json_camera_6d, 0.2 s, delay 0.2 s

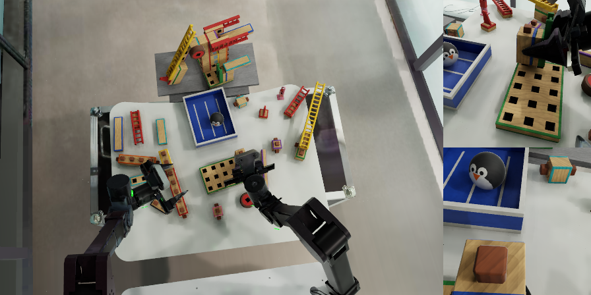R 66 35 1181, -29 -68 67, 95 -31 10, 31. L -136 95 1085, 80 -37 47, 52 81 -25, 93. Camera 1200, 0 -29 -96
{"right": {"position": [0.066, 0.035, 1.181], "rotation": [-0.141, -0.665, -0.733, 0.947, -0.307, 0.097], "gripper": 0.031}, "left": {"position": [-0.136, 0.095, 1.085], "rotation": [0.289, -0.449, -0.846, 0.523, 0.814, -0.253], "gripper": 0.093}}

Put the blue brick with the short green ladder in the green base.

{"right": {"position": [0.066, 0.037, 1.185], "rotation": [-0.145, -0.671, -0.728, 0.946, -0.311, 0.097], "gripper": 0.016}, "left": {"position": [-0.136, 0.095, 1.085], "rotation": [0.290, -0.448, -0.845, 0.522, 0.814, -0.252], "gripper": 0.093}}
